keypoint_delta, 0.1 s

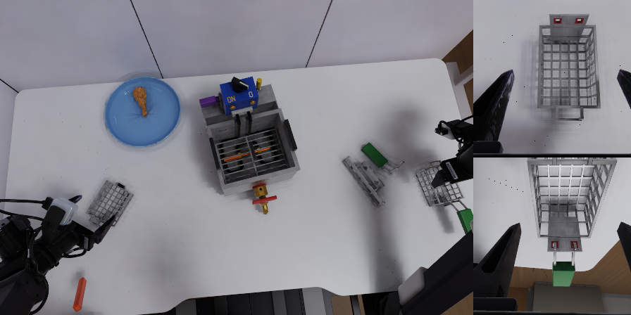R 499 760 158, 6 98 -18, 97 -1 26, 83. L -321 763 92, 35 64 68, 89 0 -46, 91. Camera 837, 0 96 27, 100 0 0

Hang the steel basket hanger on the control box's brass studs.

R470477485497512552523492519 L500500500504500498496500502
